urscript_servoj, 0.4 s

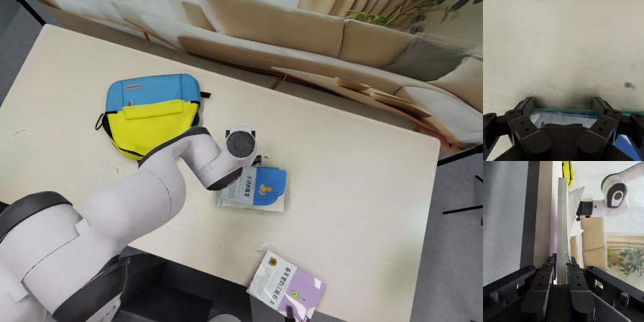R joints -95 44 -9 -146 55 92 33, 139 -388 19, 92 38 -2, 2 1 100, 12. L joints -36 37 5 -109 3 149 -96, 550 -105 13, 9 4 -100, 27 -96 -1, 85. Camera 324 -178 1003, 23 7 -97, 28 -96 0
servoj([-1.6659, 0.7760, -0.1590, -2.5514, 0.9624, 1.6029, 0.5711]) # right
rq_move(220) # right
servoj([-0.6340, 0.6490, 0.0876, -1.9060, 0.0600, 2.6072, -1.6760]) # left
rq_move(0) # left

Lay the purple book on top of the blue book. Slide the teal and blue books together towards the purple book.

servoj([-1.5741, 0.5235, -0.1640, -2.5549, 0.8991, 1.5256, 0.8251]) # right
rq_move(255) # right
servoj([-0.6837, 0.5918, 0.1120, -2.0196, 0.0451, 2.6663, -1.7872]) # left
